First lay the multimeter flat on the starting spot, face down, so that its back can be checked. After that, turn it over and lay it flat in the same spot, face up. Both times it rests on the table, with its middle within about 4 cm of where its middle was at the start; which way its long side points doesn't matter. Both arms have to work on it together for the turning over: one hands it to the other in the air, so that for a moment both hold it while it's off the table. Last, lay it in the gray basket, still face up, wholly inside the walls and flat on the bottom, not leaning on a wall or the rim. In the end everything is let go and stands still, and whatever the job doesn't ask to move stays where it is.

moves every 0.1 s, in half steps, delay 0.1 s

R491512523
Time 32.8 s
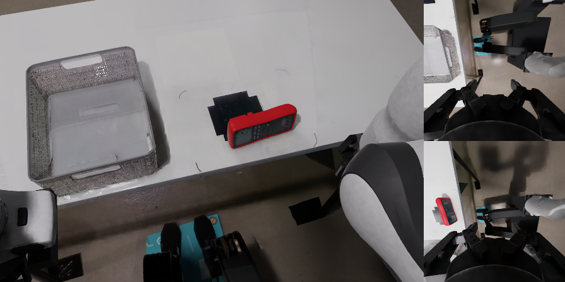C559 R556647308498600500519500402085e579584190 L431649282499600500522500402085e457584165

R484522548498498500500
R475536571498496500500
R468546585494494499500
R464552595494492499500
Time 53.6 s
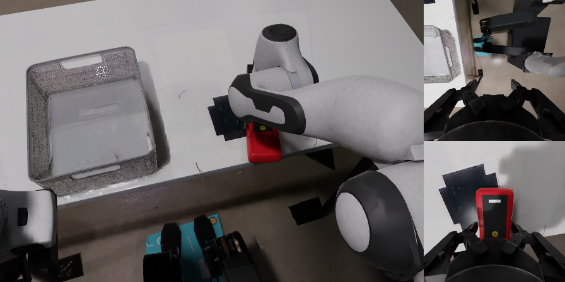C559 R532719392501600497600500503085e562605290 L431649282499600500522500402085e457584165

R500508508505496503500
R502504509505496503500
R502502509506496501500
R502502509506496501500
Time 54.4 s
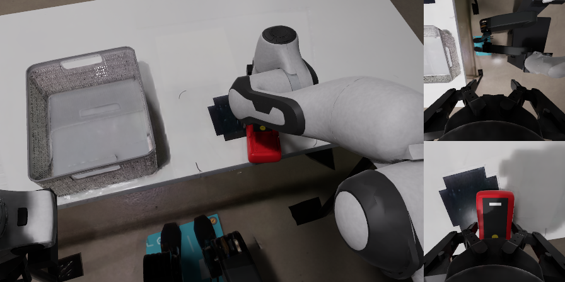C559 R532720394500600499600500504085e562605290 L431649282499600500522500402085e457584165

R501502494
R499500494
R499498496
R497496495
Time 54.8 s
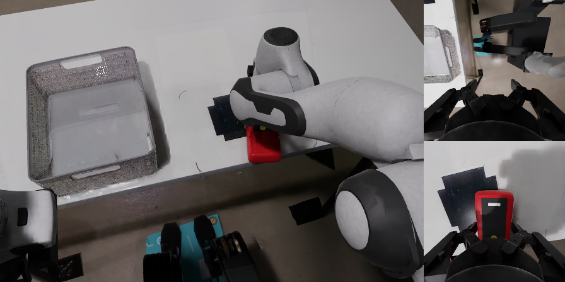C559 R533721394500600500600500505085e562605291 L431649282499600500522500402085e457584165

R496496497
R496496497
R496496497
R498496498
R498496498
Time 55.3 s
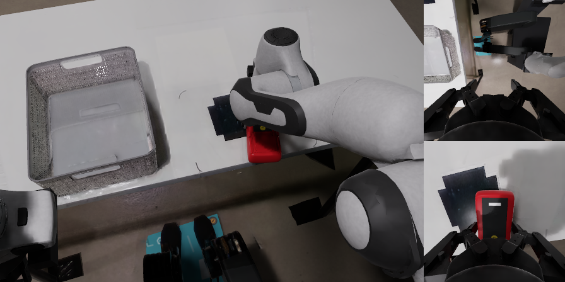C559 R532721394500600500600500505085e562605291 L431649282499600500522500402085e457584165

R501496496
R501498496498502500460 L510502512497494493500
R499498496498502500460 L521504525495488487500
R499498496498502500460 L539506547489478475500
R500500498498500500460 L552506568484470466500
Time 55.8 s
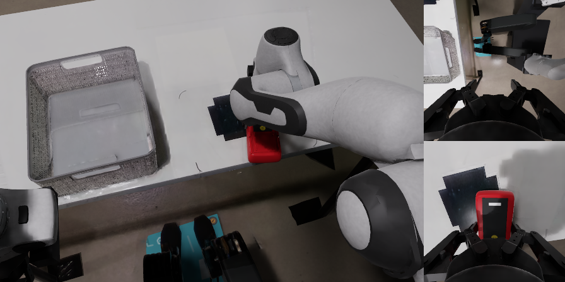C559 R532721394499600500600501505079e562605290 L433649283502600500524499403085e456584167

R500500498498500500460 L557506581481466461500
R500500498498500500460 L560506588478464459500
R500480498 L559506590476464456500
R500462498 L561506590476464456500
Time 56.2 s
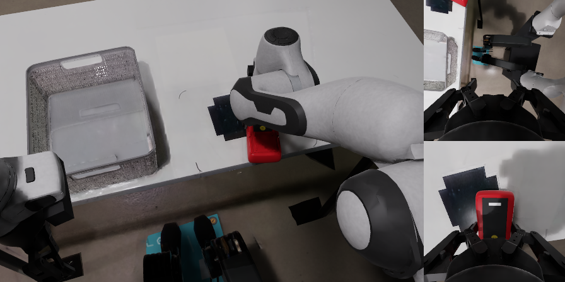C559 R532721394499600500600501505079e562605290 L440651291518598497537490407085e454579176

R499432496499500506490 L555502583479466461500
R498404498498498512490 L550500575481470465500
R499390496499498516490 L546498566482474468500
R502394492496496528490 L551496570482472466500
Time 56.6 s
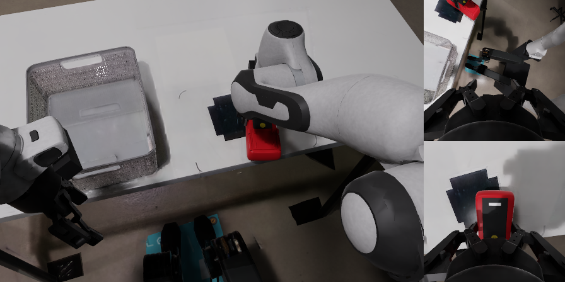C559 R532716393497600499600503504079e563603289 L448653302538592493548474416085e451576191

R500406488496494538490 L556498575481468461500
R501422484495494546490 L561500582480466459500
R502432482496494550490 L562502584478466459500
R500436480496494552490 L562504586478466459500
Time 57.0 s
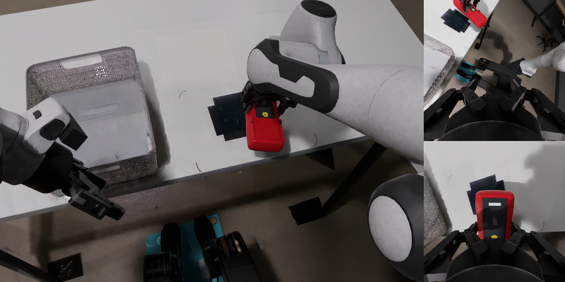C559 R531701392476597496597524505079e569598284 L457653313557582495555457428085e448575202

R498436479496492552490 L562504588478466459500
R496434481496492552490 L561504590480466459500
R493432482495492554490 L559504592480466459500
R493432482495494554490 L559504594480464459500
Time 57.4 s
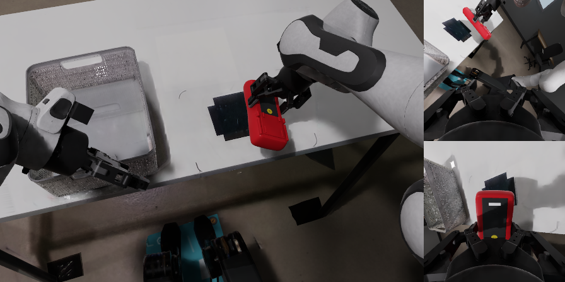C559 R530694389451587492587550505079e577596282 L467654323573568499555439443085e446576213

R495430485495494554490 L558506596482464460500
R495430487495494554490 L558508597482462460500
R494432489497494555490 L558510596481462461500
R494434491497494556490 L558510596481464461500
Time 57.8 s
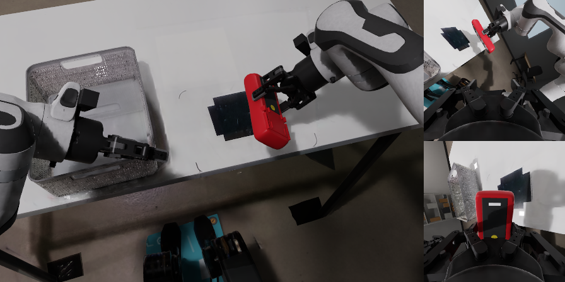C559 R529684385429570488570572505079e583596281 L476654335586551508549423458085e445577222

R493438493494494558490 L558510596481464461500
R495440493494494558490 L560508596481464461500
R495440497494494558490 L560510596481464461500
R496438499494494560490 L560510596481464461500
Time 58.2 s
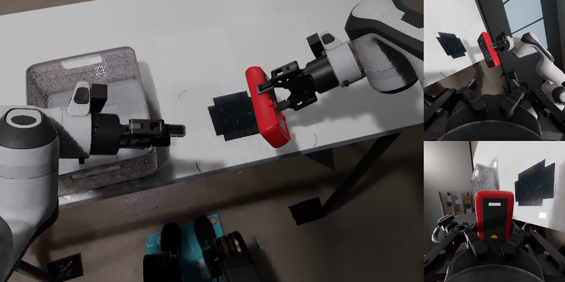C559 R528675382414548485548588504079e589597281 L484655347592533520538411473085e445579229

R498436502496494560490 L560510596481464461500
R499434504496494560490 L558510596479464461500
R501434504496496560490 L559510594479464461500
R502444509496496550490 L563512592481466463500
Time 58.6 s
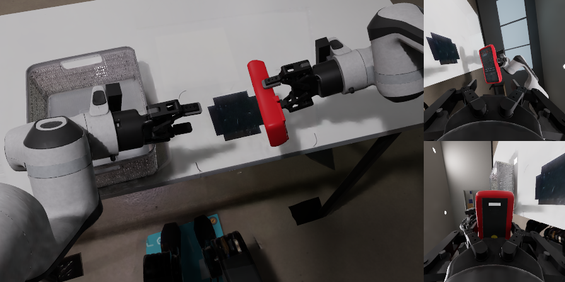C559 R527667379404522482522597502079e594600282 L493656359592517535522403487085e446582236

R504454511498496540490 L565514591483468464500
R505466513498496530490 L556512575485474472500
R505474515500496520490 L561514563488482479500
R507480516499498514490 L561512553493486486500
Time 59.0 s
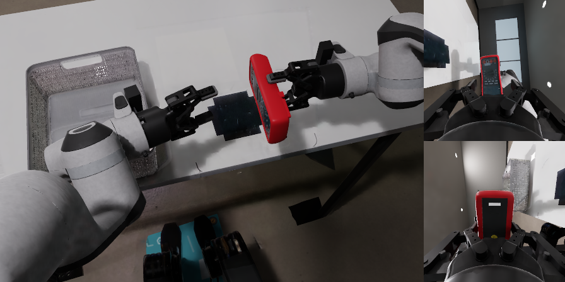C559 R527663378402505481505600500079e598603284 L502658369588504548507400497085e449585242

R507484516500498510490 L559510549494490491500
R509486516500498508490 L556508544495490493500
R509486514500498508490 L549508539497492495500
R509490514501498506490 L532508531499494496500
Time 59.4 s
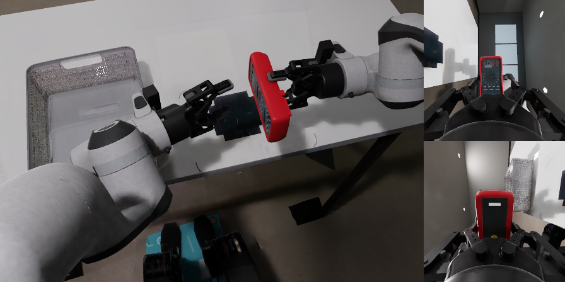C559 R527661378402502481502600500079e599604284 L511659373586501552501400500085e451587246

R506494511 L525508528
R503498507 L521508525
L521508525
L524508521
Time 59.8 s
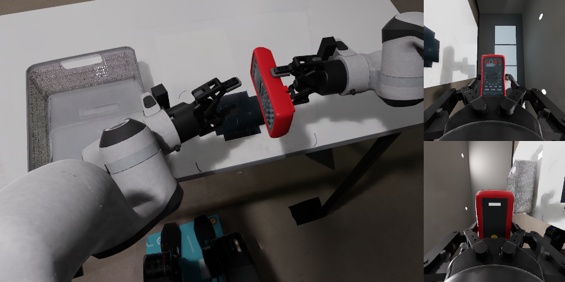C559 R528660380402499480499600501079e600607286 L514659375585500552499400501085e452588248

R497500495 L526508522
R499500496 L527508520
R499502496 L524508521
R501502496 L516506520
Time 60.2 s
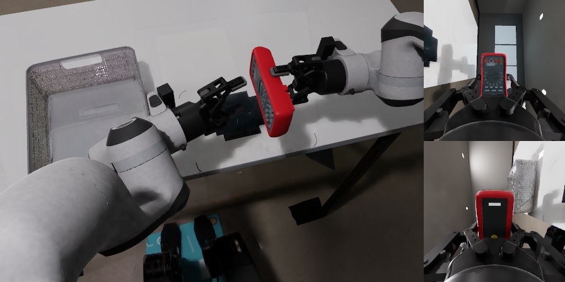C559 R527660380402499480499600500079e600607286 L517660376585500552499400501085e453589249

R501502496 L511506518
R501502496 L507504518
R501502496 L505504515
R501502496 L505504515
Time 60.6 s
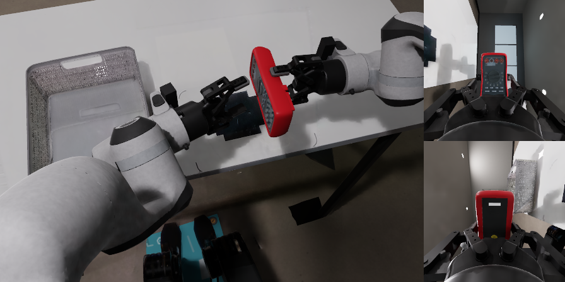C559 R527660380402499480499600500079e600607286 L518660376585500552499400501085e453590249

R501502496 L505504513
R501502496 L506504509
L503502505
hold
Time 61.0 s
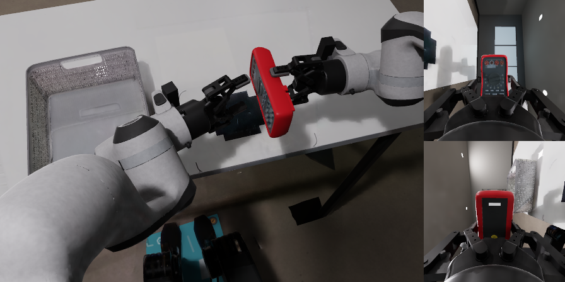C559 R528660380402499480499600500079e600607286 L519661378585500553500400500085e453590250

hold
hold
R500504498
R500504498
R498504498
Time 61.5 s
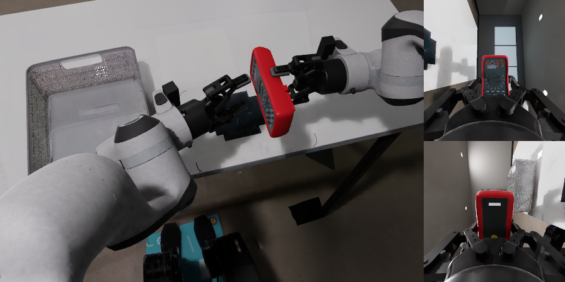C559 R528660380402500480500600500079e600607286 L519661378584500554500400500085e454591251

R498502498
R496502497
hold
hold
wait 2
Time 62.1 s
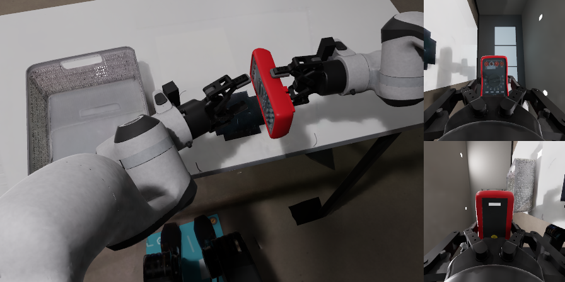C559 R528660379402500480500600500079e600607286 L519661378585500553500400500085e454591251

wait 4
L506498499
L512496500498502500500
L518496504498504500500
L525494505496506499500
L527496506496506499500
L529500506496506499500
L529504508496504499500
L529506510
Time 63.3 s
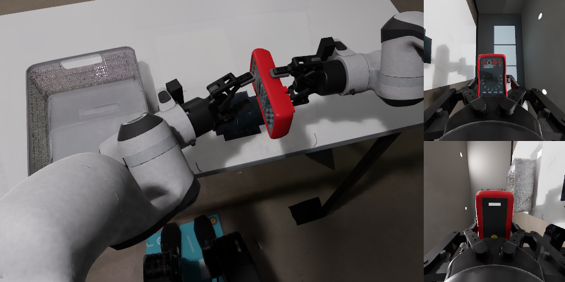C559 R528660379402500480500600500079e600606286 L522659378585499553499400500085e454591251

L528508512
L528508514
L526510513
L525510515
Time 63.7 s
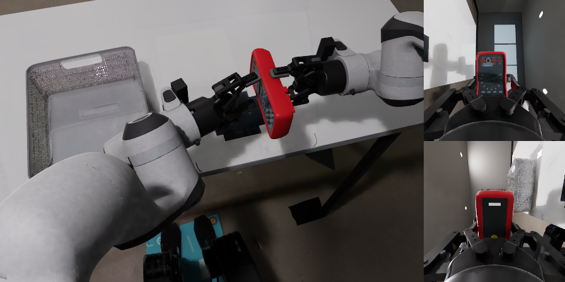C559 R528660379402500480500600500079e600606286 L524659378585500552500400500085e455591251

L523510515
L523510517
L523508515
L523508515
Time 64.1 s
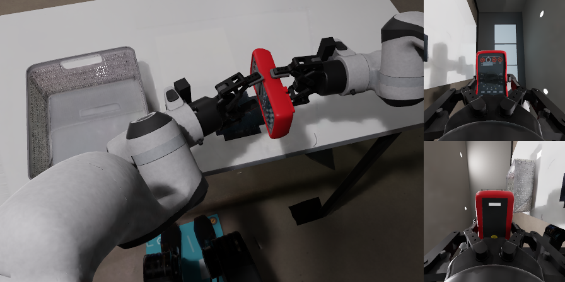C559 R528661380402501480501600500079e600606286 L525659378586500552500400500085e455591251

R498496500 L523506515
R496496499 L522506515
R496496499 L522506513
R496496499 L522506513
R496498499 L522506513
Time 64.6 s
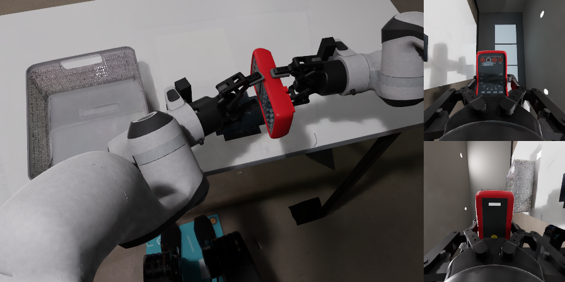C559 R528661380402501480501600500079e600606286 L526659378585500552500400500085e455591251

R496498499 L520504510
L517502508
L511500504
L504496501
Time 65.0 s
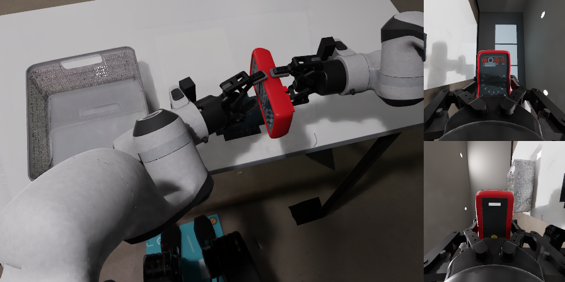C559 R528661380402501480500600500079e600606286 L528661380585500552500400501085e456593253

L501494496
L499494496
L499494496
L499494496
L499494496
L499494496
L499494496
L499494496
L499494496
L499494496500502500483
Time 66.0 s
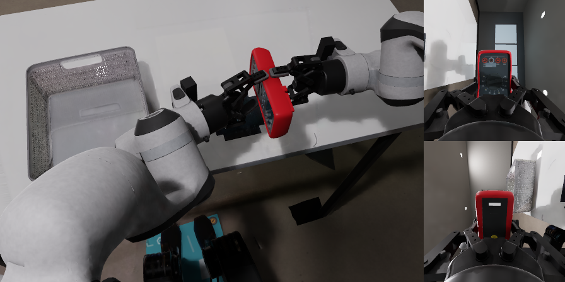C559 R527660380402500480500600500079e599606286 L529661380586500552499400502085e456593254

L499494496500502500483
L501496496500502500486
L499506496
L499512496
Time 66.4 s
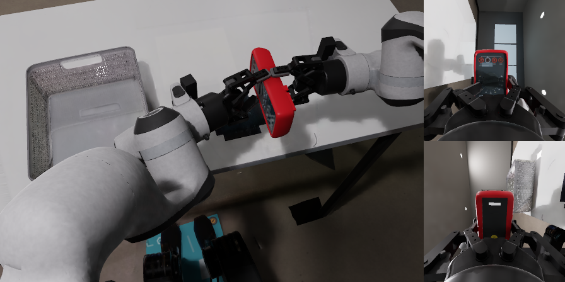C559 R528660380402500480500600500079e600606286 L529659380586499551498400502068e456593253

L499512496
L499512496
L499512496
L498512498
L500510498
L500508498
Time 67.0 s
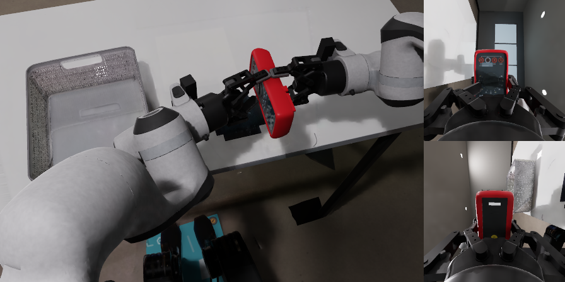C559 R527661380402500480500600500079e600606286 L528659380586500551499400502068e456593253

L500508498
L500508498
R502496500 L500506500
R502496500 L502506500
R502496502 L502506500
R502496502 L502504500
R502496502 L502504500
R502496502 L502504500
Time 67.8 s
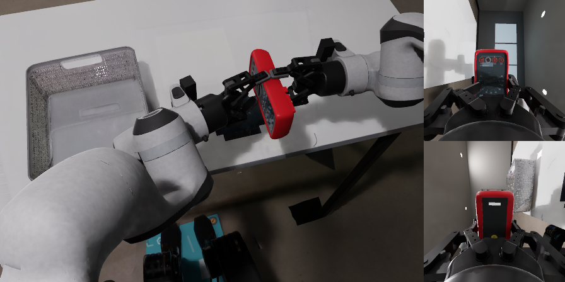C559 R527661379402500480500600500079e600607286 L528659380586500551499400502068e456593253

R502496502 L502504500
R502496502 L502504500
R502494502 L502504502
R502494502 L502504502
R502494502
R502494502 L502504502500498500517
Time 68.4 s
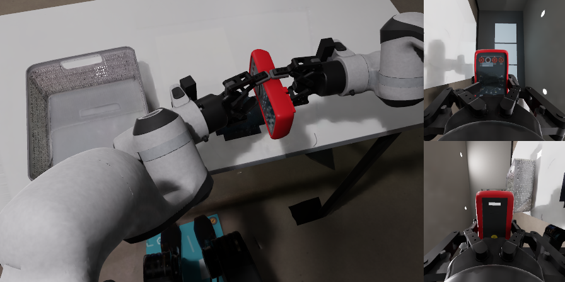C559 R527661379402501480500600500079e600607286 L528660380586500551499400501068e456593253

R500496502 L500504502500498500517
R502496502 L500502502498498500514
R505502503 L497498504
R507502504 L495496505
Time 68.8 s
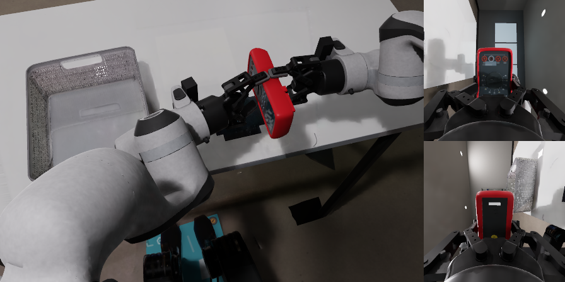C559 R527660379402500479500600501079e599606286 L529660379586500550499400501085e456593253

R507502504 L495496503
R507502504 L495496505
R507502504 L495496505
R505502503 L495496505
R504502503 L495496505
L495496505
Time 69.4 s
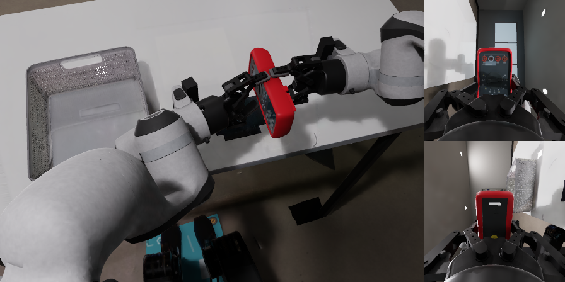C559 R527660380402500479500600500079e600606286 L529660379586500551499400501085e456593253

L482496496
L473496490
L464496485
L459496481
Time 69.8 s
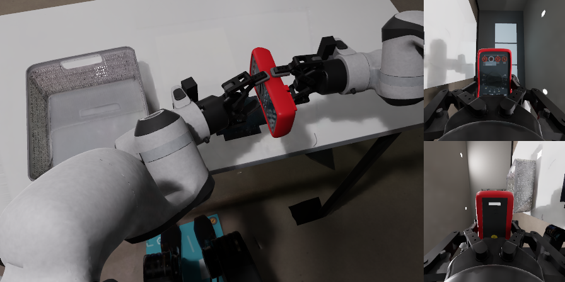C559 R528660380402500480500600500079e600606286 L529661379586500551499400502085e456593253

L461496480
L464498485
L468500487500502500500
R500504498 L469500492
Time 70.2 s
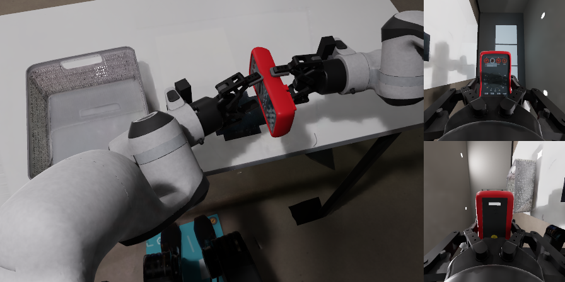C559 R528660380402500480500600500079e600606286 L526661379585501552499400502085e455592252

R500506498 L473496494502506498500
R501506496 L478492496505506497500
R501506496 L485488495505508497500
R501506496 L491490494503508496500
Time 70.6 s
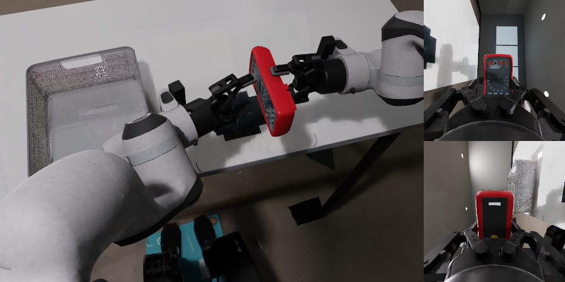C559 R528660380402500480500600500079e600606286 L522662380585501553500400503085e454592252

R501506496 L493490493503506496500
R501506496 L495490493503506496500
R500506498 L495488493503506496500
R500504498 L495488493503506496500
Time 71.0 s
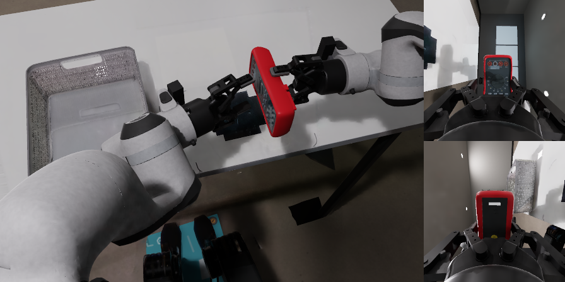C559 R528660380402500480500600500079e600606286 L522663380585501553500400502085e454592253

L495490495502506498500
L495494497
L496496497
hold
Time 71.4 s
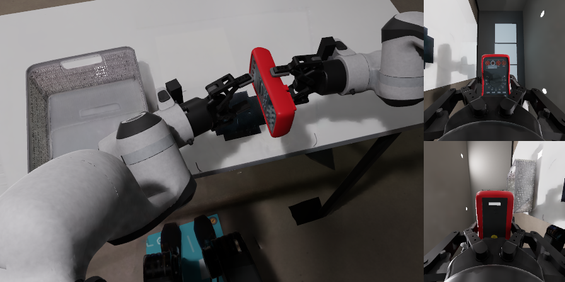C559 R528660380402500480500600500079e600607286 L521661379586500550499400501085e453592253

hold
hold
hold
hold
hold
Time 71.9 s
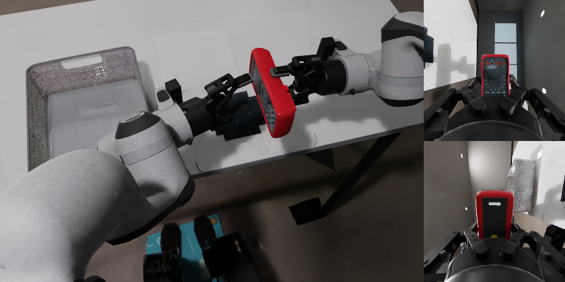C559 R528660380402500480500600500079e600607286 L521661379587500550499400501085e453592253

L510494502498498502500
L518490504
L522490504
L523490507
L520494510499494504500
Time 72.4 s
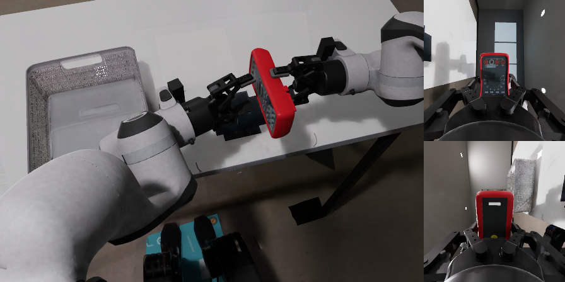C559 R528660380402500480500600500079e600607286 L522661378587499549498400501085e454592253

L518496512499494504500
L518496514499494504500
L518496514500494502500
L517498516498494502500
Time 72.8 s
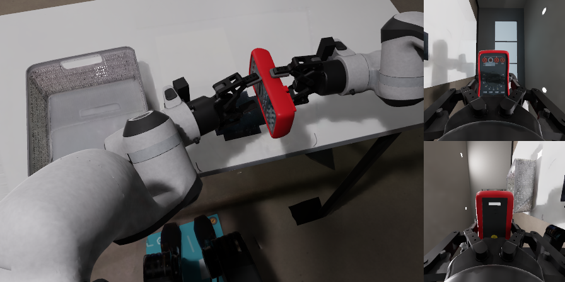C559 R528660380402500480500600500079e600607286 L525660378587500549499400501085e454592253

L517500516498492502500
L515500517498492502500
L517500518500492500500
L517498518500494500500
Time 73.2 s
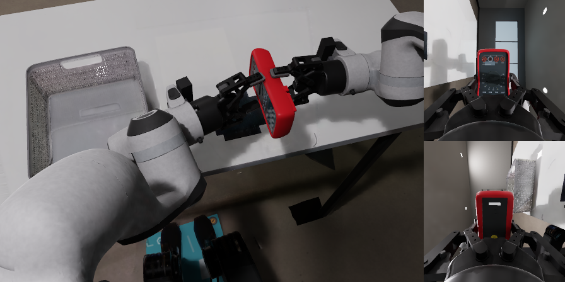C559 R528660380402500480500600500079e600607286 L527660378587501549500400502085e455592252

L517498518
L515498517
L515498517
L515498517
L515498517
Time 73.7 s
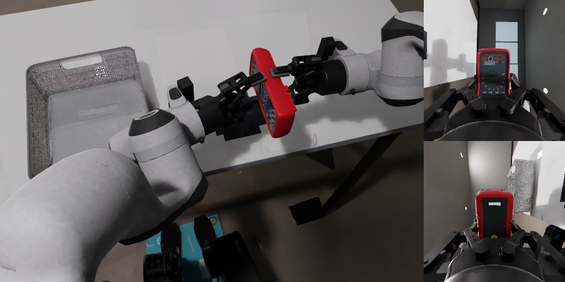C559 R528660380402500480500600500079e600607286 L527660378587501549500400502085e455592253

L513498515
L508498512
L502498509
L497498505
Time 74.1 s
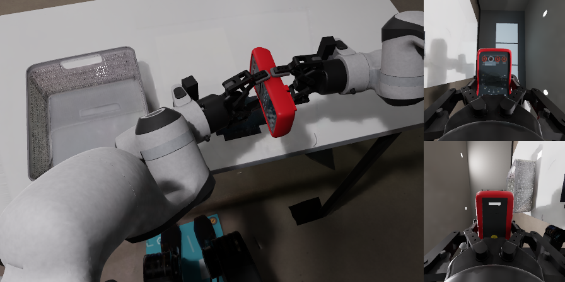C559 R528660380402500480500600501079e600607286 L529660380586501551500400503085e456593253

L493498503
L494498501
L494498501
L494498499
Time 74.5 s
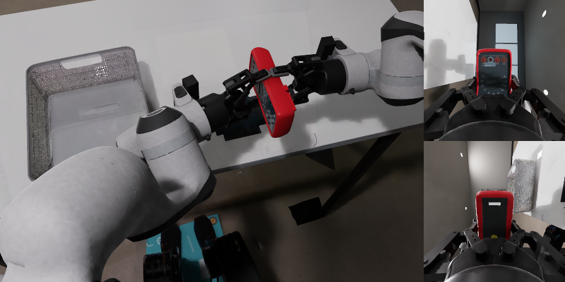C559 R527660380402500480500600501079e599607286 L529660380586501551500400502085e456593254

L494498499
L494500499
L494500499
L494500499
L496500499
L496500499500500500483
L496500499500500500483
L498498500500500500486
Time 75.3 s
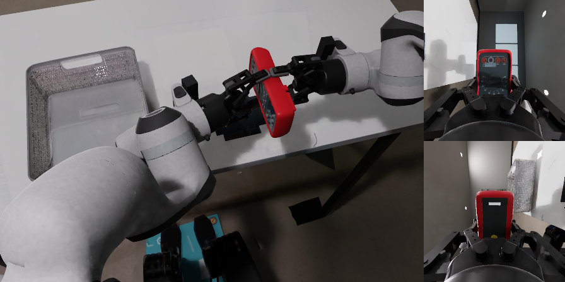C559 R527660380402500480500600501079e599607286 L529660381586501551500400502082e456593254

L498496500500500500486
L498496500500500500486
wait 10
R500502498498500500514
R502502498498500500506
R530502504498500500506
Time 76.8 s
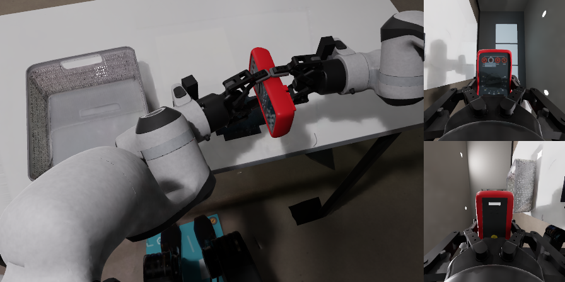C559 R527660380402500480500600501079e599607286 L529660381586501551500400502082e456593254

R557500512
R582490519 L509500496
R597478526 L514500493
R592470531 L514504493
